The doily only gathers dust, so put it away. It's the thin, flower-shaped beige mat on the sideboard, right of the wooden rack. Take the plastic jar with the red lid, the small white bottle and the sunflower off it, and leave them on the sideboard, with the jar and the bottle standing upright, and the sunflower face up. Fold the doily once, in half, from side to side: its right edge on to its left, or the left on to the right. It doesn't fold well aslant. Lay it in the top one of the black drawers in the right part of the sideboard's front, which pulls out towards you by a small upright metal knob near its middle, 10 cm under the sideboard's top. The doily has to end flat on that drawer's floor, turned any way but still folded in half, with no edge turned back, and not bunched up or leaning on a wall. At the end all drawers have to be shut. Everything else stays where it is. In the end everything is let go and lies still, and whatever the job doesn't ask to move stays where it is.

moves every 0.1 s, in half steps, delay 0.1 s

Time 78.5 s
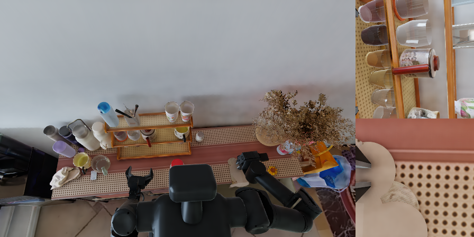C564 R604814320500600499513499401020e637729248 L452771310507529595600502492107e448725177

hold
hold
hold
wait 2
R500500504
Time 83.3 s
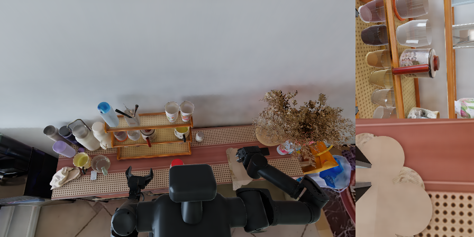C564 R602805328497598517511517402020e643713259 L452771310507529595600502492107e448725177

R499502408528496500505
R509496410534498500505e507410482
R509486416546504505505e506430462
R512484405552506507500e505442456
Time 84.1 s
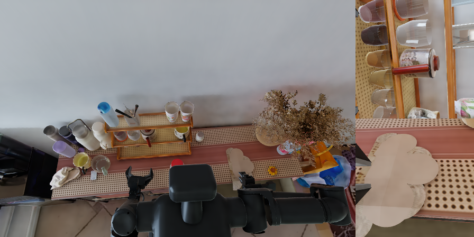C564 R602802299493576565508565425026e646692255 L452771310507529595600502492107e448725177

R497504418530500504506
R499506418530502504506
R497506420530500504507
R497510422530500504500
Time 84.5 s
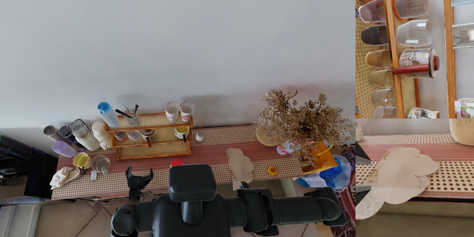C564 R601801285492556582506583444032e646702253 L452771310507529595600502492107e448725177

R496520432532500504511
R491528441532500504509
R492522465518500503506
R493528480514500503518
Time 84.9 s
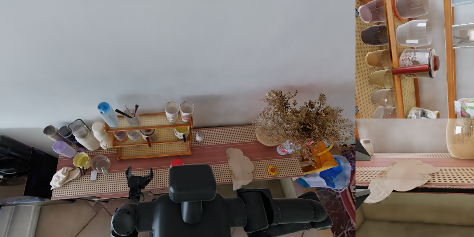C564 R601805274491539592504592462042e643717249 L452771310507529595600502492107e448725177

R495530490520500503517
R493534490518500503511
R494526494514500501500
R496516496508500500500e490516469
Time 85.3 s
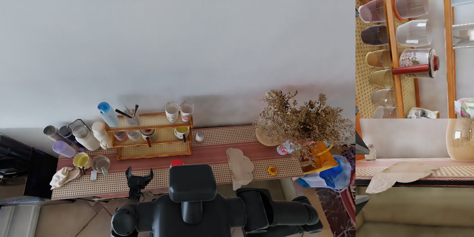C564 R600809272490528596503596472058e639724246 L452771310507529595600502492107e448725177

R496512498506500500511e492510465
R500512494508502500511
R496516494508500502508
R496516498508500502500
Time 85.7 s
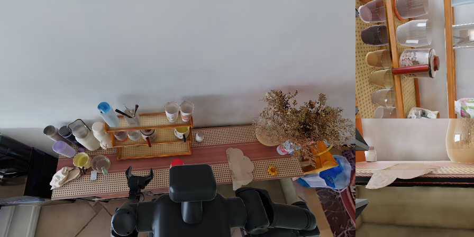C564 R600813271490522597502598478069e637728240 L452771310507529595600502492107e448725177

R496514500508500500500e486514469
R496512502508500500500e488510465
R502506496
hold
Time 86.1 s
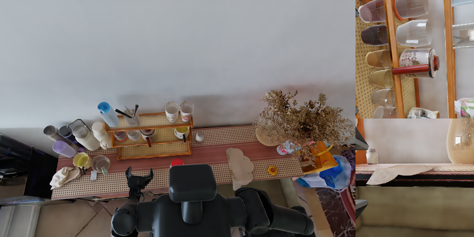C564 R599815271490518598502598482069e635731236 L452771310507529595600502492107e448725177

hold
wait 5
R499504520
R498508538
R497504558
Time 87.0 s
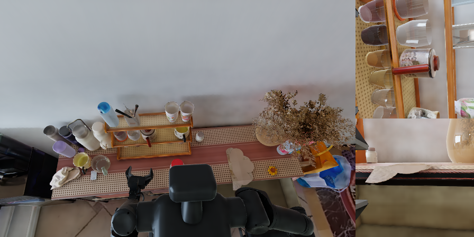C564 R599816273490518598502598482069e635731236 L452771310507529595600502492107e448725177

R495502560e502496494
R497498548e501494486
R502498530500502500486
R496498528500500502486
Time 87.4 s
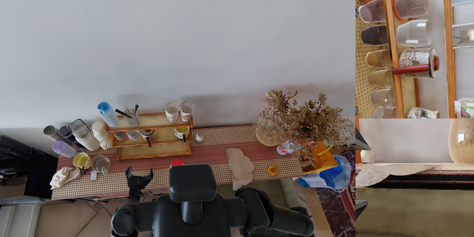C564 R598817283490518598502598482066e635731237 L452771310507529595600502492107e448725177

R496494530502500500491
R498494526
R499494520e500494492
R501488522500500500478e504488492
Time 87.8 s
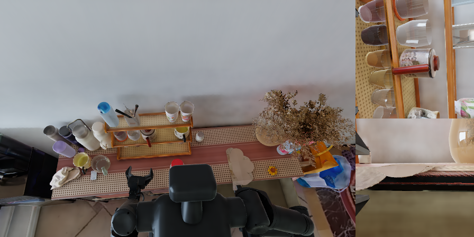C564 R598816289490517598502599483057e635730237 L452771310507529595600502492107e448725177

R501482518500500500478
R499486512500500500460
R502494504500500500461
R500498498500500500473
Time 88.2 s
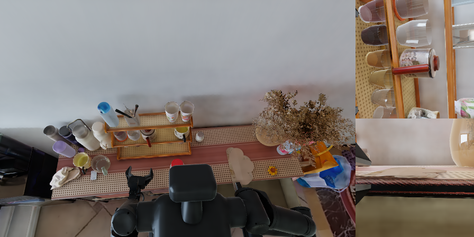C564 R597814291490517598501599483019e636729237 L452771310507529595600502492107e448725177

R502498498500500500489
R502500500500500500490
R502500500500500500490
hold
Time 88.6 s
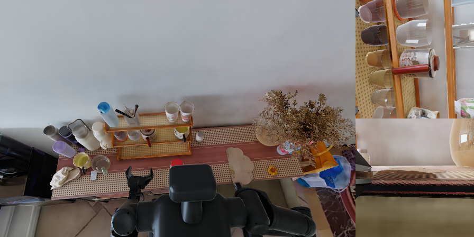C564 R597814291490517598501599483011e637727238 L452771310507529595600502492107e448725177

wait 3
R500484504490498497490
R500466508482496497490
R497442514474494496490
R495428518466494496490
R493418520464492496490
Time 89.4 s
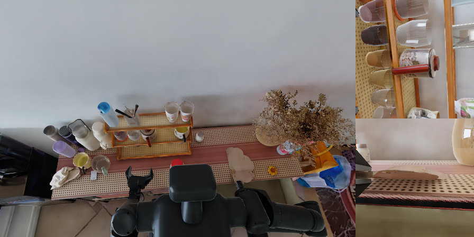C564 R598804294488536593505593465011e642713246 L452771310507529595600502492107e448725177

R493418520464492496490
R495420522466492494490
R493418524466490494490
R493430522474492496490
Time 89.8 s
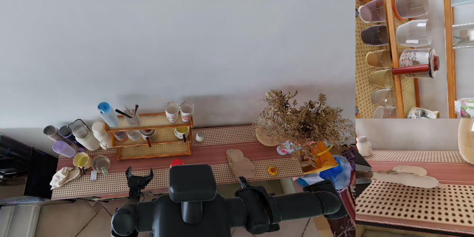C564 R597791296486558580510582443011e646692260 L452771310507529595600502492107e448725177

R497442520482494497490
R501468514492498498490
R501484510
hold
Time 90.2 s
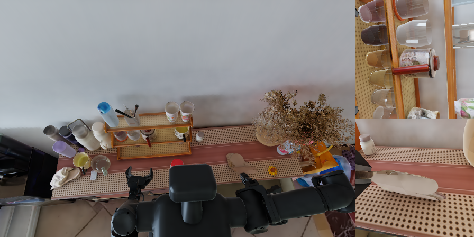C564 R597782299485567573514575435011e642673265 L452771310507529595600502492107e448725177

hold
hold
hold
R500484496496488498490
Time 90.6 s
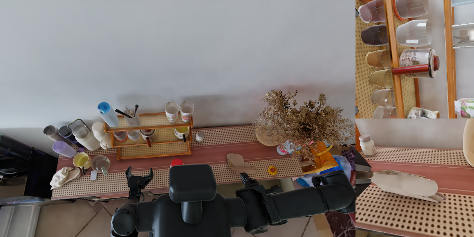C564 R597782299485567573514575435011e641671266 L452771310507529595600502492107e448725177

R502466492492476496490
R509452488490468493490
R511448489488464491490e428378506
R515448489489464489490e420384489
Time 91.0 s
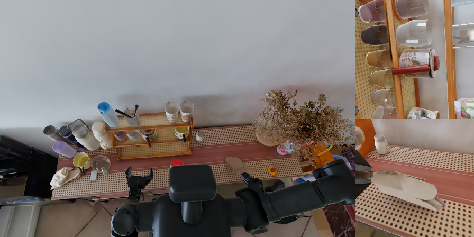C564 R596775297473571565527570434011e633655270 L452771310507529595600502492107e448725177

R520444495491466489490
R519448489491462489490
R517452485493460490490
R515462475492462492490e434454502
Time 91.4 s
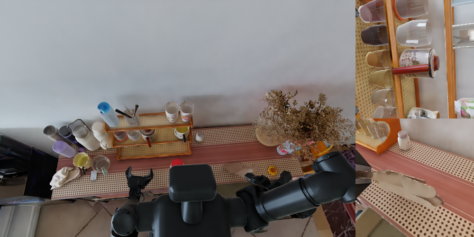C564 R598763294460578549550563441011e615635271 L452771310507529595600502492107e448725177

R516466469492462492490e448466497
R518474463494464494490
R519482455496462496490
R519494441496462496490
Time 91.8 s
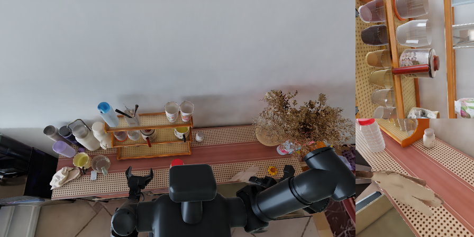C564 R600758287452581534566559453011e606630272 L452771310507529595600502492107e448725177

R520500435498464496490
R518504431500464500490e523508481
R516506429500464500490e529510478
R518506433500464500490
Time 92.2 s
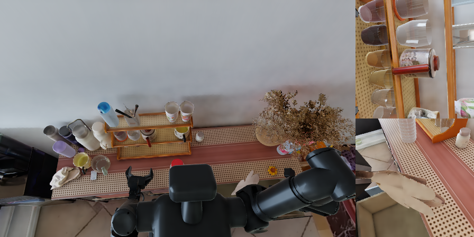C564 R603758271445582517578558477011e609631271 L452771310507529595600502492107e448725177

R518506433500464500490
R514520435500466500490
R510534438500468500490
R504528458500480500490
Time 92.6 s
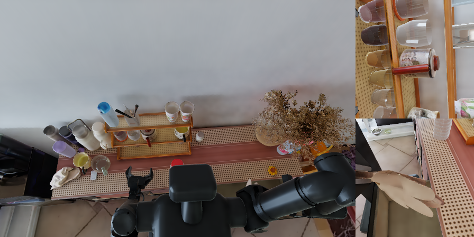C564 R606760259443582503582557496011e614634269 L452771310507529595600502492107e448725177

R497542480500492500490
R493562490500494500490
R486568491500494504490
R480566493
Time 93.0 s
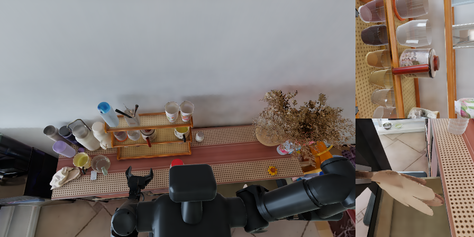C564 R605772255443582499582557503011e625643267 L452771310507529595600502492107e448725177

R476568495
R476558497
R472554494
R466558494
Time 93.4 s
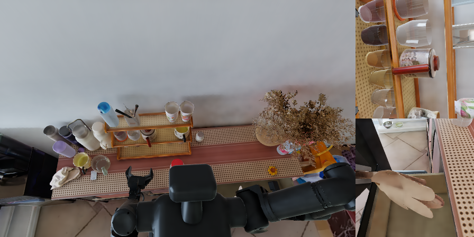C564 R601783254443582499582557503011e633653266 L452771310507529595600502492107e448725177

R470542494
R474534496
R478534497
R476532497
